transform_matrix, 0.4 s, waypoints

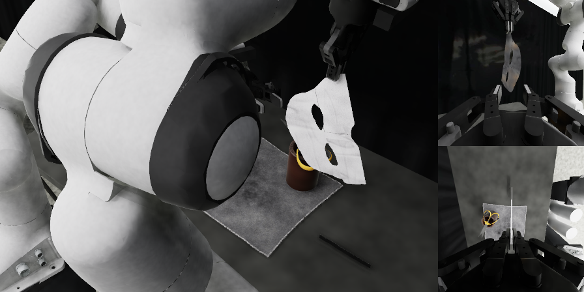R 430 -180 457, 0 9 -100, -100 0 0, 5. L 493 -6 257, -39 -90 20, -92 40 2, 38. Camera -252 -496 941, 56 48 -68, 65 -76 0
right matrix: 0.000 -1.000 -0.004 0.430 -0.996 -0.001 0.087 -0.180 -0.087 0.004 -0.996 0.457; gripper: 0.005
left matrix: 0.097 -0.916 -0.389 0.493 0.177 0.401 -0.899 -0.006 0.979 0.018 0.201 0.257; gripper: 0.038

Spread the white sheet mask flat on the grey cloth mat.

right gripper: 0.000
left matrix: 0.089 -0.916 -0.390 0.490 0.184 0.400 -0.898 -0.014 0.979 0.008 0.205 0.259
